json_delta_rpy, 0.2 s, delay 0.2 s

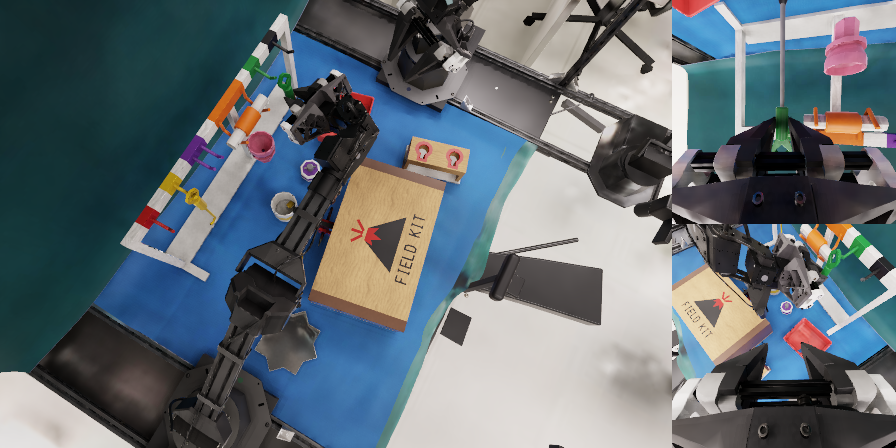R 3 -254 281, 36 61 -71, 87 -50 1, 46. L 171 -140 205, 85 -19 -50, 20 98 -3, 16. Camera -118 201 891, 12 -22 -97, -87 -49 0

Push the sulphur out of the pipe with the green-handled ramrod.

{"right": {"grip": 0.69}, "left": {"position": {"x": 4.7, "y": 0.1, "z": 0.5}, "grip": 0.03}}
